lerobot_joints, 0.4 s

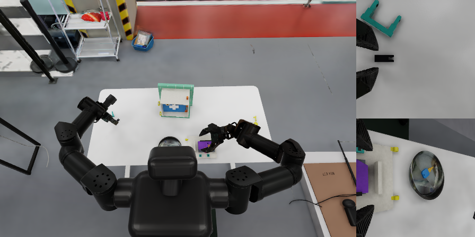R joints -58 -67 87 -103 -34 4 43, 366 -143 62, -2 71 -71, 100 4 0, 88. L joints -76 52 -92 -63 49 46 -36, 540 420 22, 21 -16 -97, -61 -79 0, 31. Camera -122 -30 1256, 49 1 -87, 1 -100 -1
{"right_j1.pos": -57.8, "right_j2.pos": -66.9, "right_j3.pos": 87.3, "right_j4.pos": -103.1, "right_j5.pos": -34.1, "right_j6.pos": 4.0, "right_j7.pos": 43.3, "right_grip.pos": 93, "left_j1.pos": -76.0, "left_j2.pos": 52.5, "left_j3.pos": -92.3, "left_j4.pos": -63.1, "left_j5.pos": 48.7, "left_j6.pos": 45.8, "left_j7.pos": -36.1, "left_grip.pos": 33}

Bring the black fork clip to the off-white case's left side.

{"right_j1.pos": -57.8, "right_j2.pos": -66.9, "right_j3.pos": 87.3, "right_j4.pos": -103.1, "right_j5.pos": -34.1, "right_j6.pos": 4.0, "right_j7.pos": 43.3, "right_grip.pos": 93, "left_j1.pos": -75.3, "left_j2.pos": 50.8, "left_j3.pos": -92.2, "left_j4.pos": -60.6, "left_j5.pos": 48.6, "left_j6.pos": 44.8, "left_j7.pos": -36.2, "left_grip.pos": 34}
